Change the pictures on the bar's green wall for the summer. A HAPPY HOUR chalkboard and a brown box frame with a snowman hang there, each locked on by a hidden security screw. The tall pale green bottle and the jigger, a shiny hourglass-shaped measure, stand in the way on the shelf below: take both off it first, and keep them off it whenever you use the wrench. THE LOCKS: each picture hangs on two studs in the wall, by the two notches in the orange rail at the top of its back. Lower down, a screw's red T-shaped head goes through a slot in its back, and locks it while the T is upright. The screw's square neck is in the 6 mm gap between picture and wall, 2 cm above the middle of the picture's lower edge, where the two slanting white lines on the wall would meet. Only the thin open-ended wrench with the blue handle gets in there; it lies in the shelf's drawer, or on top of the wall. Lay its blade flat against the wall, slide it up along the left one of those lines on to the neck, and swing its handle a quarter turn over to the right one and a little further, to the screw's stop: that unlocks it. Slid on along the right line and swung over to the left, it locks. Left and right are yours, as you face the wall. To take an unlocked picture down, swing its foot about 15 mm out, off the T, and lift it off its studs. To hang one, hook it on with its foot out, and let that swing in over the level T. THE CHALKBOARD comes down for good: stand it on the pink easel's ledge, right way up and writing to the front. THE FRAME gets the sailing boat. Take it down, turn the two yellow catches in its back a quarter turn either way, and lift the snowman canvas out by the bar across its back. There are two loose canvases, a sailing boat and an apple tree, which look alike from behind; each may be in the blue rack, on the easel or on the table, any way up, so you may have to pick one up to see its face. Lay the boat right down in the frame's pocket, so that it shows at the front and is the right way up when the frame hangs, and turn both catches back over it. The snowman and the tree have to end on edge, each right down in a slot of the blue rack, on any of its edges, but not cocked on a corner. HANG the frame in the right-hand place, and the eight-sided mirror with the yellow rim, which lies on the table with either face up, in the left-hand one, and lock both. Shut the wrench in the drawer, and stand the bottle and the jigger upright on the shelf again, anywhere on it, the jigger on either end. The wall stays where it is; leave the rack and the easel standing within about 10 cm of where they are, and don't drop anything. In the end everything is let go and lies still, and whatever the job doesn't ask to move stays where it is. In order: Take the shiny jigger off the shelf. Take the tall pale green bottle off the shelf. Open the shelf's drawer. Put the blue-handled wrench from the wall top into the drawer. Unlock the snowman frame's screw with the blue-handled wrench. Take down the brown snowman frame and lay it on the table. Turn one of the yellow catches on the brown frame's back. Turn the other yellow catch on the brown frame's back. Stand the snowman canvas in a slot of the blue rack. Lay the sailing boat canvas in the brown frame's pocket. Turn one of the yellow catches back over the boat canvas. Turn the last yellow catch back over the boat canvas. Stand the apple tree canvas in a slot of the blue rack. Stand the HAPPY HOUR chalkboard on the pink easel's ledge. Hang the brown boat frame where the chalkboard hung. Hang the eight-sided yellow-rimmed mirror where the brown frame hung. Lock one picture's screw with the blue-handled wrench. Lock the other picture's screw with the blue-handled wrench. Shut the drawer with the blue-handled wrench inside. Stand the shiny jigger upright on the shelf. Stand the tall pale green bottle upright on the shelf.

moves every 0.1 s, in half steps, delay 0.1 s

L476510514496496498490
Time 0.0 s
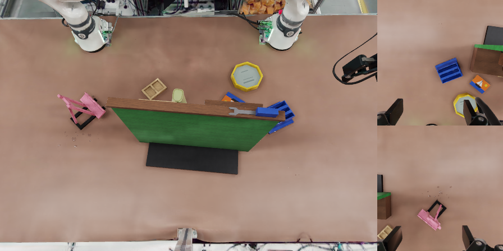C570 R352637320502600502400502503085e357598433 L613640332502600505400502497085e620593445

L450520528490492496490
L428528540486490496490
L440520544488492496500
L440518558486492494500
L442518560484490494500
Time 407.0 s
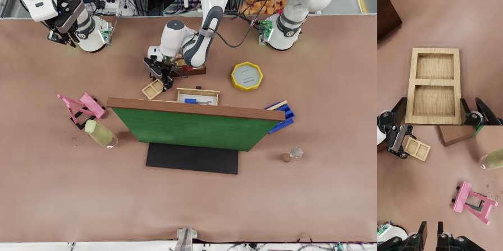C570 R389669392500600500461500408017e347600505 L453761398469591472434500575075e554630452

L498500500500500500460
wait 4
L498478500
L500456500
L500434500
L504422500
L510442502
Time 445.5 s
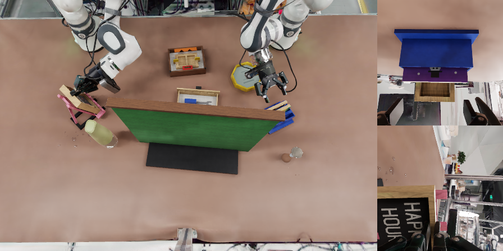C570 R367716364419523447484403481008e420624490 L595732362538542418590501543085e601595450

R502504484498500496522
R502504484498500496522
R502504486498500498522
R502504490500500498513
R502504496
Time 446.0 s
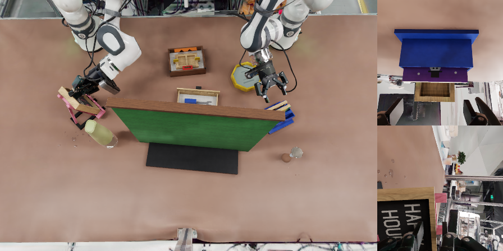C570 R367716362419524447483403482029e421624489 L595732362538542418590501543085e601595450

hold
R502502504
R500502504
R500502504
R500502504
R500502504
R500502504
R500502504
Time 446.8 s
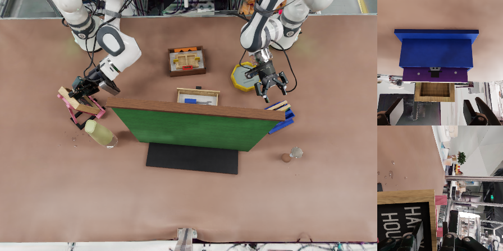C570 R367716361419524447483403482030e422625489 L595732362538542418590501543085e601595450

R500502504
hold
hold
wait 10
R516494514
R536488526
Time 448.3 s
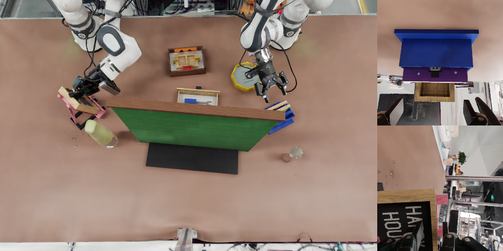C570 R368716362419524447483403482030e421625490 L595732362538542418590501543085e601595450

R560484542502502498500
R578482552502502494500
R604492561510510480500
R620502567516516468500
R632512571524522456500
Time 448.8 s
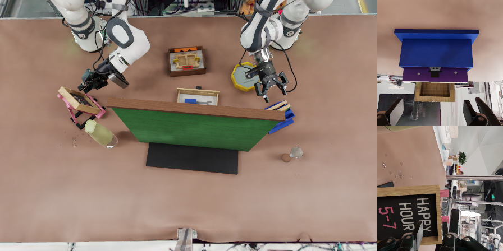C570 R379715370419526447480404482030e416621496 L595732362538542418590501543085e601595450

R640520573530528446500
R642524573532530442500
R642526575534532440500
R644524575534532440500
R644520575534530440500
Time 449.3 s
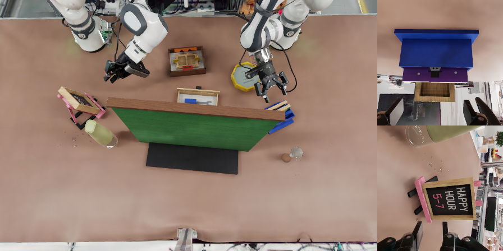C570 R405720385426558465448418474030e405609491 L595732362538542418590501543085e601595450

R646518575532530442500
R648516575532530442500
R648516575530532444500
R650514571530534444500
R652512569528534442500
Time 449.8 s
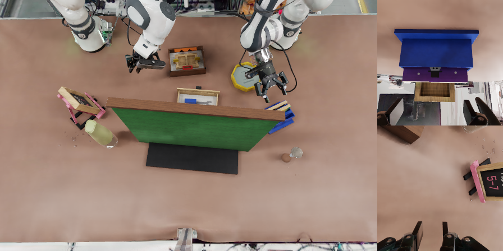C570 R431727401449585490419449471030e397601480 L595732362538542418590501543085e601595450

R654510565526534442500
R654508565526534442500e484488456
R656506565528534442500e494494464
R632530557522528452500
R606556547518520462500
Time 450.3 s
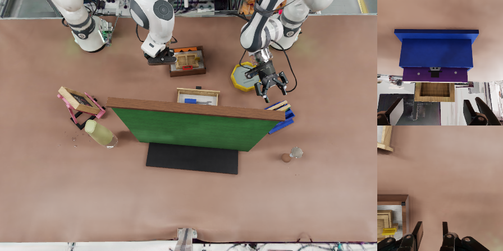C570 R458733417483598514402486484030e395599474 L595732362538542418590501543085e601595450

R566546522510512478500
R532532498502506490500
R514514480
R514502478
R514498480
